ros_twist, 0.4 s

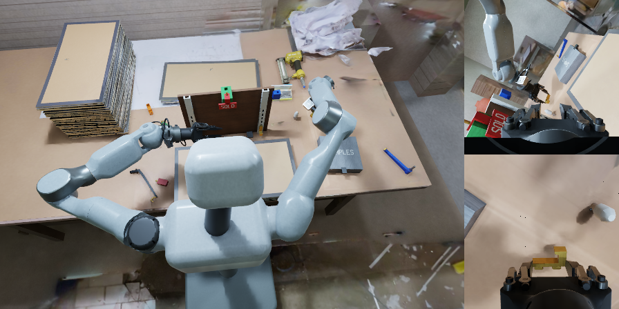R 629 -558 46, 20 -28 -94, 84 54 1, 54. L 436 -28 257, 14 -95 -26, -50 16 -85, 33. Camera -193 -37 1215, 47 -3 -88, -9 -100 -1

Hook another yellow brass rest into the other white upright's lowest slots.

right_twist: {linear: {x: -0.027, y: 0.037, z: 0.029}, angular: {x: 0.10, y: 0.00, z: -0.09}}
right_gripper: {position: 0.014}
left_twist: {linear: {x: 0.007, y: -0.037, z: -0.006}, angular: {x: 0.11, y: 0.00, z: 0.14}}
left_gripper: {position: 0.032}
